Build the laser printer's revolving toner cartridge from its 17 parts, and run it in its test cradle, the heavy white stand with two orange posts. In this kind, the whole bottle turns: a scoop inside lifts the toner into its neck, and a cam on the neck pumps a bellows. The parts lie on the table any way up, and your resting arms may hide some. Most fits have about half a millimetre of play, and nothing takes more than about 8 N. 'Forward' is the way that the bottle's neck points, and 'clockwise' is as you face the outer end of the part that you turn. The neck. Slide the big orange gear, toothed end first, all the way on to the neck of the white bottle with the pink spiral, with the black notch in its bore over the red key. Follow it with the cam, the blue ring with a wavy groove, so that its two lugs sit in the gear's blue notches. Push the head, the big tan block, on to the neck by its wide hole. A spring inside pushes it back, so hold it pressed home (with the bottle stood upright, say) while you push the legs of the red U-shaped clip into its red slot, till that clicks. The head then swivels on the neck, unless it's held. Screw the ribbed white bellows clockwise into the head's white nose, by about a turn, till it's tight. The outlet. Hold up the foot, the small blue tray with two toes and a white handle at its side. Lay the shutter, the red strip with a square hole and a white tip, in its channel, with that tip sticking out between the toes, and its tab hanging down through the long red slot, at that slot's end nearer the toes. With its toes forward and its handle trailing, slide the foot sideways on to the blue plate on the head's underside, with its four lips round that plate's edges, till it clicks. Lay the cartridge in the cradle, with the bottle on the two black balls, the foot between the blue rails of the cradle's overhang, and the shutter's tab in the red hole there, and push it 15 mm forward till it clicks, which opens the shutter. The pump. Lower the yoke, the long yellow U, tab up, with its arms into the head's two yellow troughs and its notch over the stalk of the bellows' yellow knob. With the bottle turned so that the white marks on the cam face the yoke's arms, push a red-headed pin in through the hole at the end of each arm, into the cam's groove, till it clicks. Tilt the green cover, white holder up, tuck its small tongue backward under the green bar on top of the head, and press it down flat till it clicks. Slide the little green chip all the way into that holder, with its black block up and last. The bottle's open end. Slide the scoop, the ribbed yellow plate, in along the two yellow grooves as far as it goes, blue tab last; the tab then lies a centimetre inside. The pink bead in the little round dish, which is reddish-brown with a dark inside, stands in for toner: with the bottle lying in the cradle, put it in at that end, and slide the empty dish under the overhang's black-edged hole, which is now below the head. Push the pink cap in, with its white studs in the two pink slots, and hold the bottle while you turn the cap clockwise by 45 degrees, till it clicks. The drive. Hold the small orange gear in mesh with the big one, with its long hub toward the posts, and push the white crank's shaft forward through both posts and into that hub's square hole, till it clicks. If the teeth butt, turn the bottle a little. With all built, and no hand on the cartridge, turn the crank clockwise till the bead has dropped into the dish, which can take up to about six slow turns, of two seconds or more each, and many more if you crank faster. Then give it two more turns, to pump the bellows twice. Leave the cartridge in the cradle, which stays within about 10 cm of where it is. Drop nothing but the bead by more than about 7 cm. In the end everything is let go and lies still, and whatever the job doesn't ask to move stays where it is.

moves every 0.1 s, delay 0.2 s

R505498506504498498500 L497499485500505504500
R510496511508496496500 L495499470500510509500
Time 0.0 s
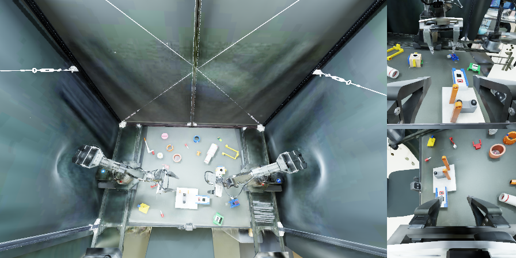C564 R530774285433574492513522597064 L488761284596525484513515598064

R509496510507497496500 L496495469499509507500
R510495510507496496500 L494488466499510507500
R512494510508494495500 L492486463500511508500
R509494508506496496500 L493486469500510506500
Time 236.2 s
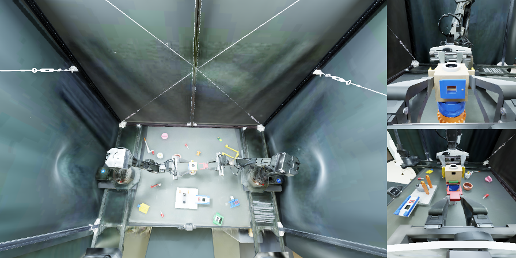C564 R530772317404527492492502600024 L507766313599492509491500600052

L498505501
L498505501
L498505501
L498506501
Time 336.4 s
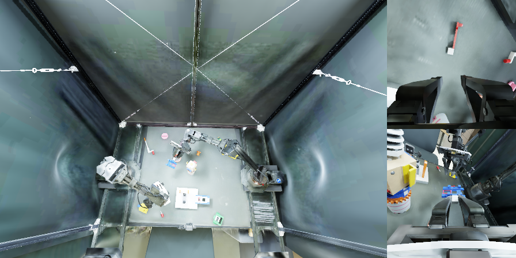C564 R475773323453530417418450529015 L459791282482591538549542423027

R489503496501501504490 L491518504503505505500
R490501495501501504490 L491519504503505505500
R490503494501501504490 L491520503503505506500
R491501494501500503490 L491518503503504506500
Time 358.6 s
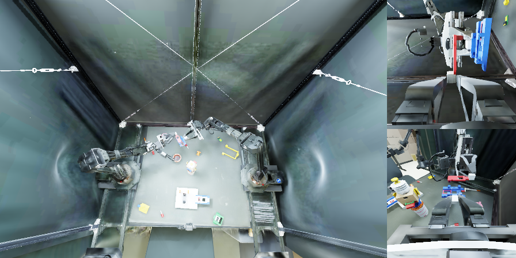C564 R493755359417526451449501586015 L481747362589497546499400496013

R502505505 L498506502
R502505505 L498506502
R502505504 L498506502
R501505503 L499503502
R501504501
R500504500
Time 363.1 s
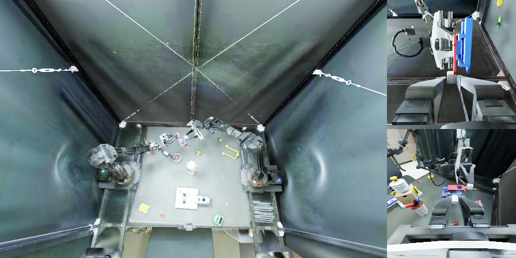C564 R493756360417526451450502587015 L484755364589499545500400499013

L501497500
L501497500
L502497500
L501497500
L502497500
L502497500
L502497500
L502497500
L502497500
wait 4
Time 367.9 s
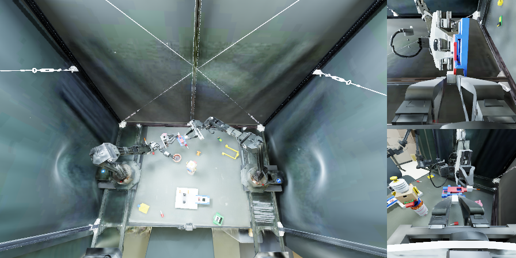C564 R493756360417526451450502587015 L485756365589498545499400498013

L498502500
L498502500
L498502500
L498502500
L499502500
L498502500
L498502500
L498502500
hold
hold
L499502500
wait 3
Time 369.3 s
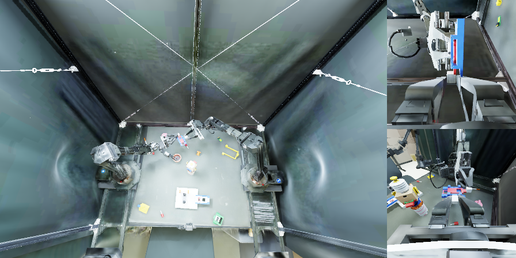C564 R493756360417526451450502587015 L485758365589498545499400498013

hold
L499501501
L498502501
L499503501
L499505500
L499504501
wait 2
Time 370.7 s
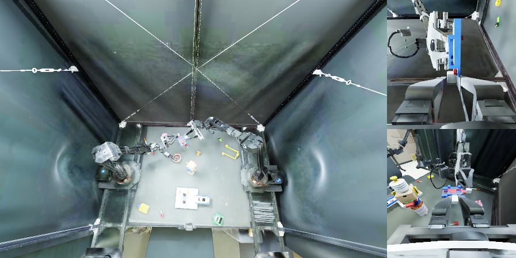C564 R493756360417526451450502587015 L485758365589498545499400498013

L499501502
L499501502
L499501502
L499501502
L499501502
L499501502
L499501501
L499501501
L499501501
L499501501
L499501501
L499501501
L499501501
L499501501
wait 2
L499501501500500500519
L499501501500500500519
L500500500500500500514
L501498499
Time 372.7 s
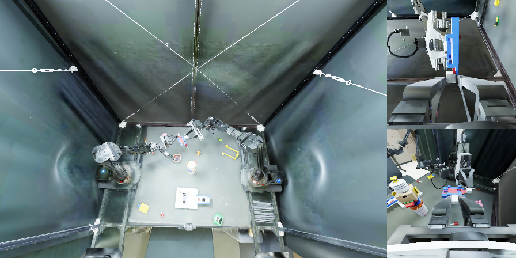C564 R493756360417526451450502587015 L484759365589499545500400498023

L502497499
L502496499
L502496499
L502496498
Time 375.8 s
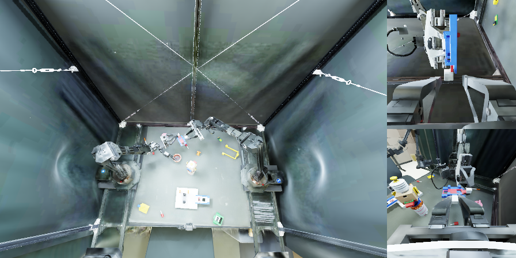C564 R493756360417526451450502587015 L484759365589499545500400498031

L470480490508493502500
L476468491510490504508
L483458490510489505508
L498457482505495507509
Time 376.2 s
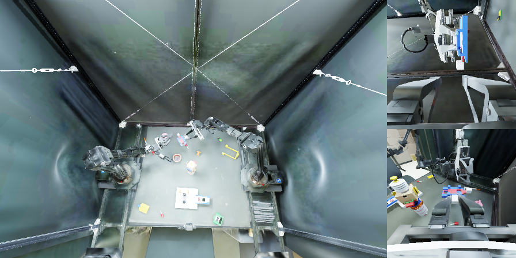C564 R493756360417526451450502587015 L475753361587496550500400491033

L508460478500500508505
L520459471498508507507
L526460467496512507505
L528461464497515507506
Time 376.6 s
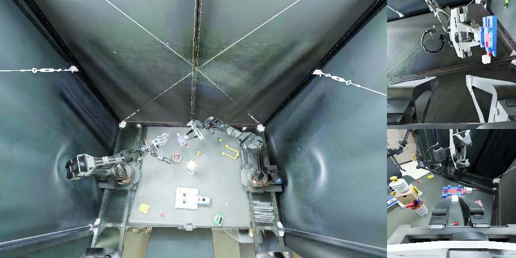C564 R493756360417526451450502587015 L474738354584499554510402483044

L529461461498518507500
L527461458499519507505
L525462458500522506500
L517474472499515503500
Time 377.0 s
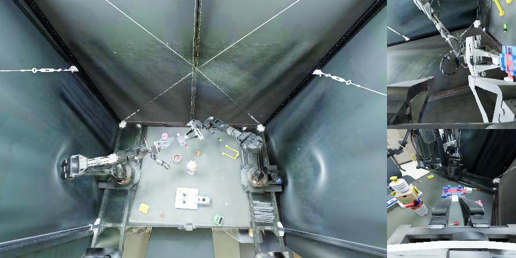C564 R493756360417526451450502587015 L482725342592508537516403482051

L509487488500507501500
L504495497
L504496499
L504497499
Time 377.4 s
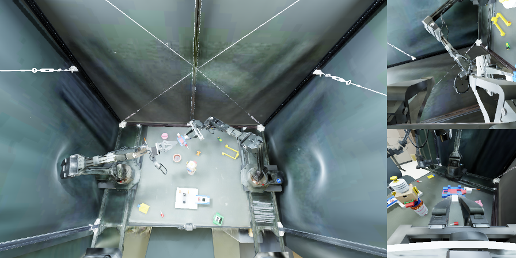C564 R493756360417526451450502587015 L486717333597512523517403481053

L503497500
L503497500
L504498500
L504498500
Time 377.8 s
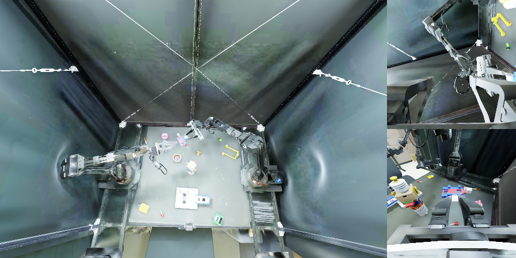C564 R493756360417526451450502587015 L486717333597512523517403481053

L503497500
L503497500
L504498500
L504498500
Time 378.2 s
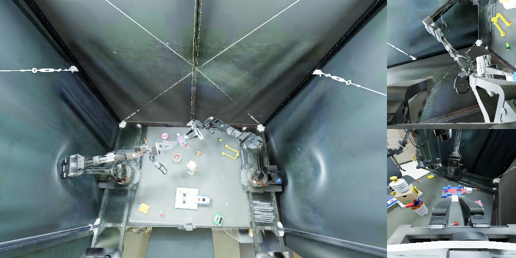C564 R493756360417526451450502587015 L486717333597512523517403481053

L503497500
L503497500
L504498500
L504498500
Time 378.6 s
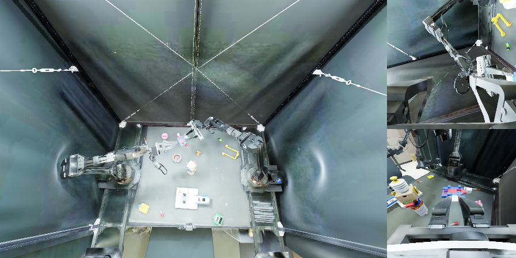C564 R493756360417526451450502587015 L486717333597512523517403481053

L503497500
L503497500
L504498500
L504498500
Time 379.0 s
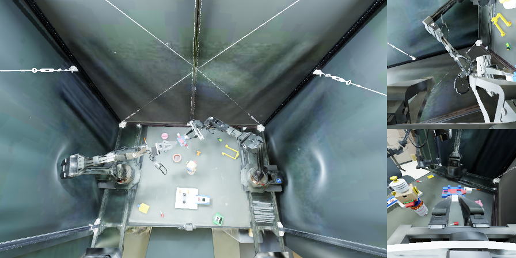C564 R493756360417526451450502587015 L486717333597512523517403481053

L503497500
L503497500
L504498500
L504498500
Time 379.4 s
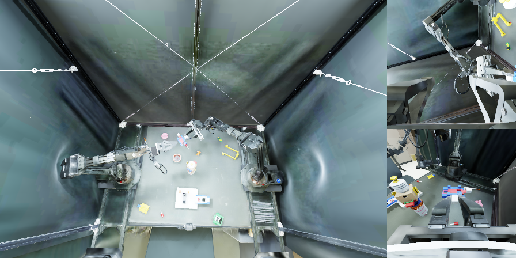C564 R493756360417526451450502587015 L486717333597512523517403481053

L503497500
L517482488501506501510
L530468477501511503510
L537461470501515505506
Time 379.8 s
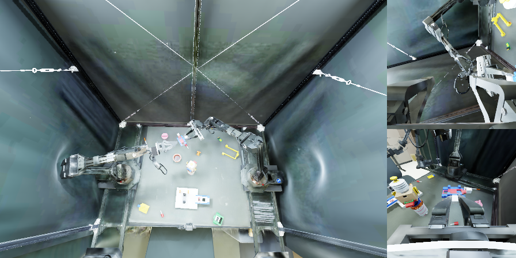C564 R493756360417526451450502587015 L487717332597512522516403480055

L538460469504517507500
L537464471505518510500
L535468473504518512500
L531477475504516515500
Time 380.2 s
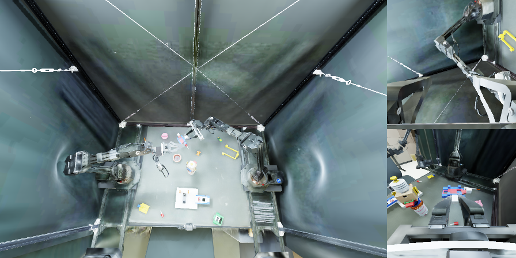C564 R493756360417526451450502587015 L498704323598518505518404477063

L528484479505514516500
L524494483505512518500
L521500486506511518500
L518507490506510519500
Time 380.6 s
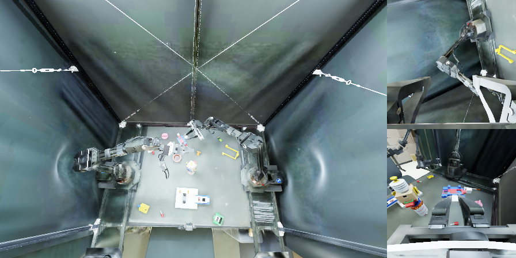C564 R493756360417526451450502587015 L508697314593535488530410468063

L515512493506508520500
L512517496506507520500
L510520497506506520500
L507525499506505520500
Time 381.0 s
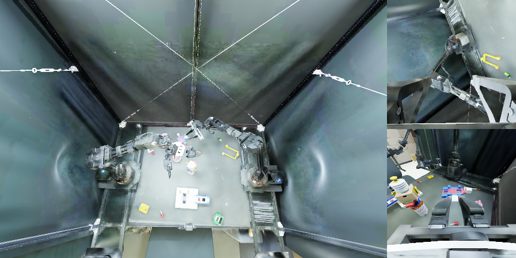C564 R493756360417526451450502587015 L514700311580557482547422459063

L505527500506505520500
L503530501506505520500
L502532502506504521500
L499535502506504521500
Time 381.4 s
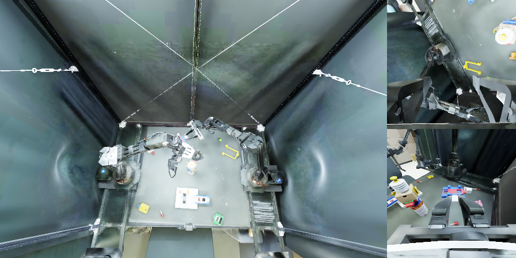C564 R493756360417526451450502587015 L516710312562577483562439451063

L497536502506503521500
L495537502506503520500
L493539503506503520500
L495525502504503513500
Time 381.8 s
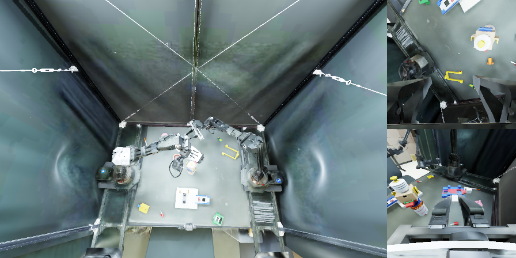C564 R493756360417526451450502587015 L516723313539591486574460445063

L494523502504503512500
L492525503504503513500
L492526503504503513500
L493522502504503510500
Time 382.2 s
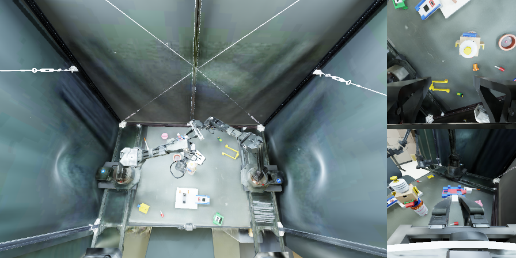C564 R493756360417526451450502587015 L515735314521597491579477443063

L493517502503502508500
L493515501503502507500
L493514501502503507500
L494512501502503506500
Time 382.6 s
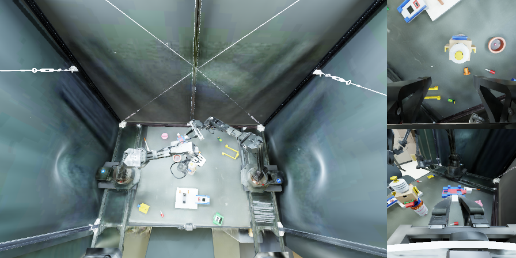C564 R493756360417526451450502587015 L513743315510599494581488442063

L494510500502502505500
L494510500501502505500
L494509500501502505500
L495509500501502505500
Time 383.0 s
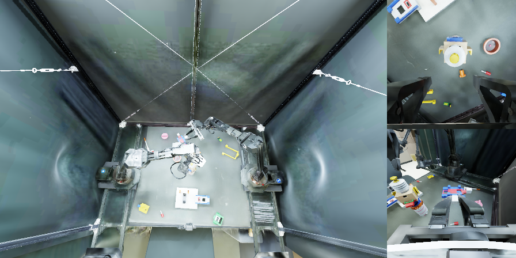C564 R493756360417526451450502587015 L512746316505600497581494442063

L495507500501502504500
L496504499501502503500
L496502499500502502500
L497501499
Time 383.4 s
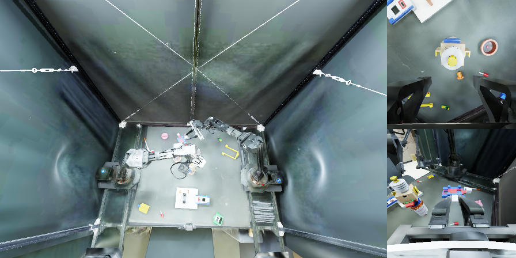C564 R493756360417526451450502587015 L511749316502600498581497442063

L497501499
L497500499
L497500499
L497500499
L497500499
L497500499
L497500499
L497500499
L497500499
L497500499
L497499499
L497499499
L498499499
L498499499
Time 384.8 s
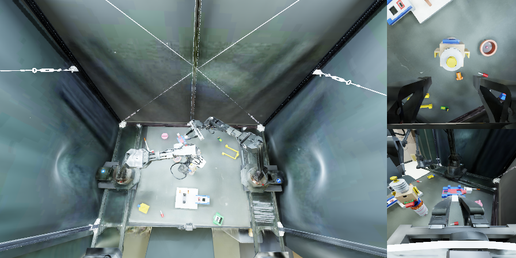C564 R493756360417526451450502587015 L511750316501600498581498442063

L498499499
L498499499
L498499499
hold
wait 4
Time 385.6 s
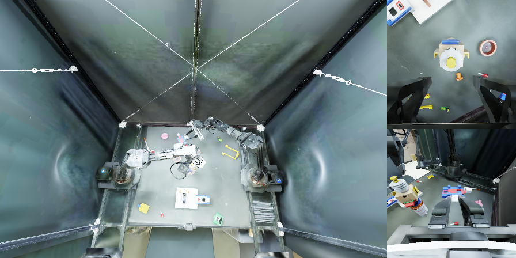C564 R493756360417526451450502587015 L511750316500600498581499441063

hold
L499508500
L499517500
L500512500
L500510501
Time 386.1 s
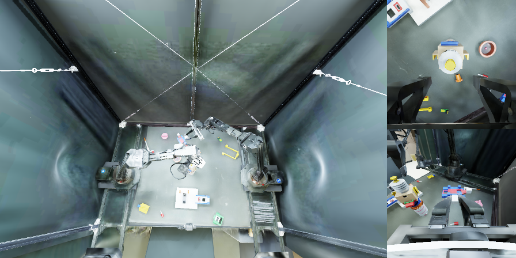C564 R493756360417526451450502587015 L510752316498600497580500440063

L499510501
L500511501
L500505501
L500503501
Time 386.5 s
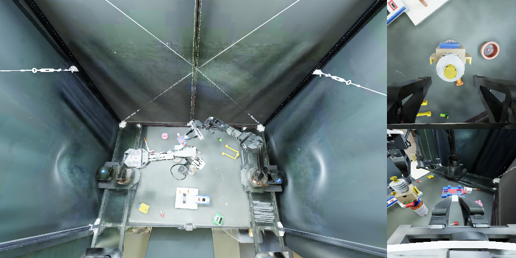C564 R493756360417526451450502587015 L510758315498600497580500440063

L500503501
L500504501
L499504501
L500503502
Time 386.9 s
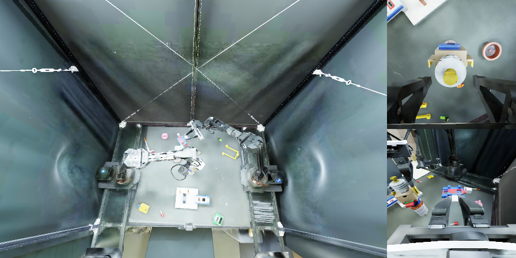C564 R493756360417526451450502587015 L510762315498600497580500440063

L500503502
hold
L500497502
L500496502
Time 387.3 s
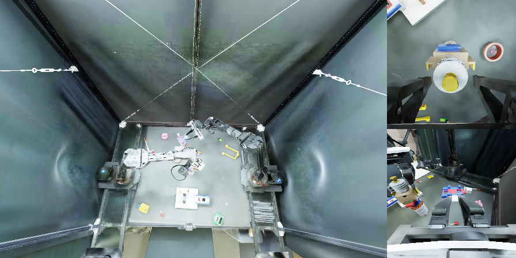C564 R493756360417526451450502587015 L510765315498600497580500440063

L500495502
L500496502
L500497502
L500497502
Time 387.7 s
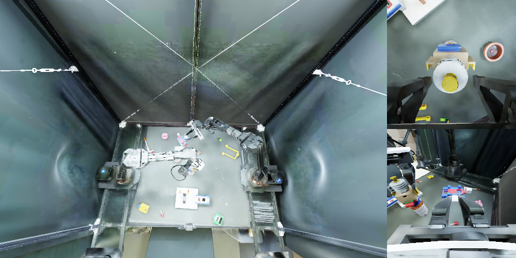C564 R493756360417526451450502587015 L510764315499600497580499440063

L500497502
L500497502
L500498502
L500497502
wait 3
L500502501
L500504501
L500505501
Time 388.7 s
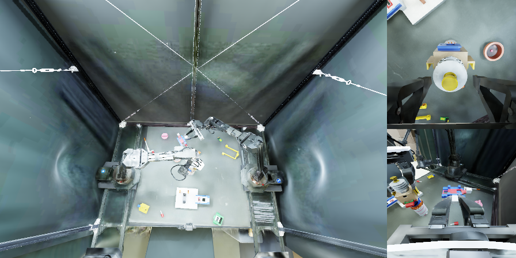C564 R493756360417526451450502587015 L510764315499600497580499440063

L500506501
L500506501
L500506501
L500506501
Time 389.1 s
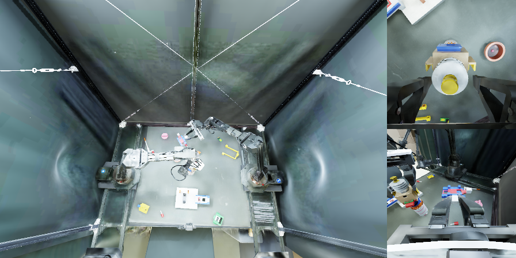C564 R493756360417526451450502587015 L510766315500600497580499440063

L500506502
L500505502
L500503502
L499501502
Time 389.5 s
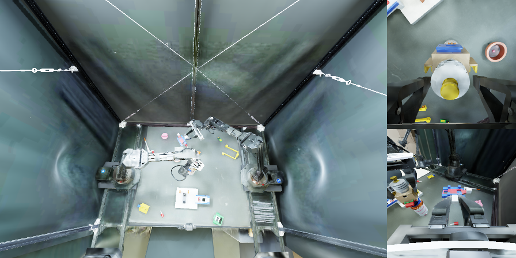C564 R493756360417526451450502587015 L510767315500600497580499440063

L499501502
hold
hold
hold
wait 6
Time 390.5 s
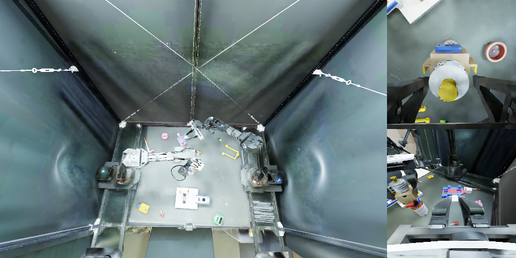C564 R493756360417526451450502587015 L510768316500600497580499440063

hold
L500500499500500500479
L500500499500500500479
L500500499500500500488
L500500499500500500491
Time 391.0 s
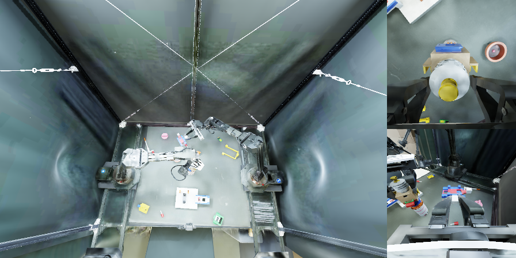C564 R493756360417526451450502587015 L510768316500600497580499440053

L500500499500500500491
L500500499500500500490
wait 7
L500499501500492500490
L498500501500485500490
L497500502500480500490
